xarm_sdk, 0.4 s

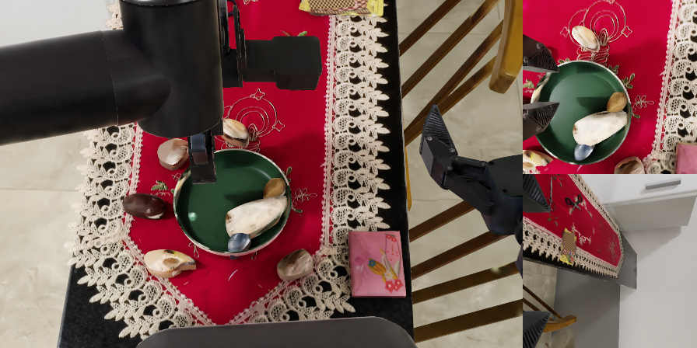R 479 -217 204, 95 15 -25, 15 -99 -2, 103. L 490 75 61, 2 1 -100, -100 -6 -2, 36. Camera 0 -5 879, 50 1 -87, 0 -100 -1
right.set_servo_cartesian([478.9, -217.2, 203.6, -175.8, -75.2, 4.8])
right.set_gripper_position(850)
left.set_servo_cartesian([490.0, 74.6, 61.1, -179.1, 0.5, -86.7])
left.set_gripper_position(293)

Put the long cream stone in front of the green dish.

left.set_servo_cartesian([443.5, 26.2, 56.5, -179.8, -0.3, -68.7])
left.set_gripper_position(292)
